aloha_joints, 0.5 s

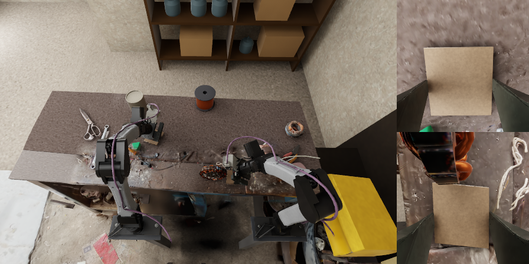R joints 23 86 40 -24 -34 -55, 224 -137 26, 4 63 -78, 100 -8 -2, 66. L joints 1 113 74 -18 14 18, 454 290 34, 53 -24 -81, -37 -93 3, 80. Camera -141 23 995, 54 2 -84, 1 -100 -2
[0.025, 1.974, 1.286, -0.309, 0.249, 0.322, 0.92, 0.406, 1.506, 0.698, -0.418, -0.596, -0.968, 0.76]

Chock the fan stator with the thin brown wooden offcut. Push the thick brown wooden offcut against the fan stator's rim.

[-0.033, 1.767, 1.212, -0.440, 0.373, 0.509, 0.81, 0.457, 1.509, 0.694, -0.378, -0.578, -0.911, 0.63]
